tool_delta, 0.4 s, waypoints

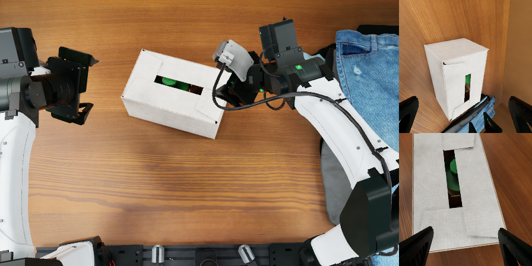R 71 688 359, -61 73 30, 45 0 89, 67. L -207 624 318, 32 79 53, 20 -60 77, 90. Camera 866, 2 95 32, 100 -2 0

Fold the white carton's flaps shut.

R489465408482511513524 L501493494497496503501
